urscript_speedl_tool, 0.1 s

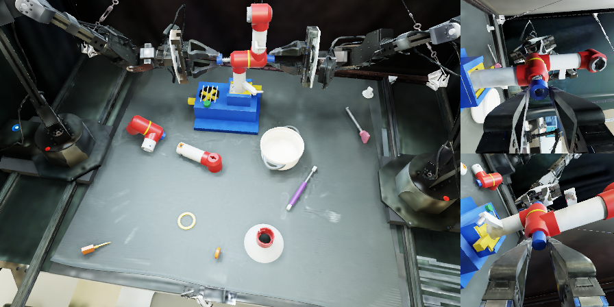R 103 570 657, -100 0 -1, 0 -95 33, 19. L -47 571 656, 100 -2 1, -2 -100 -2, 25. Camera 777, -1 84 54, 100 2 0

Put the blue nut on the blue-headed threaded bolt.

speedl(in_tool([0.000, 0.000, 0.000, 0.00, 0.00, 0.00]), a=5) # right
rq_move(255) # right
speedl(in_tool([-0.001, 0.000, 0.013, 0.01, 0.02, 1.31]), a=5) # left
rq_move(255) # left
